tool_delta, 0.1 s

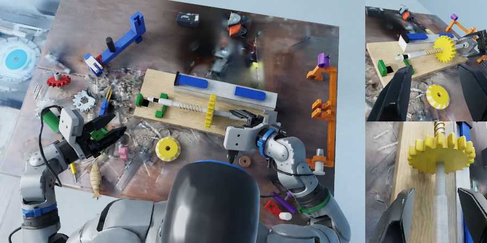R 117 781 256, -58 59 56, 13 -61 78, 45. L -144 701 226, 78 19 59, 61 -40 -68, 46. Camera 859, 0 95 31, 100 0 0

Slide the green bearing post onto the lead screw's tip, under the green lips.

R501505499499500499499 L489477465513501509501
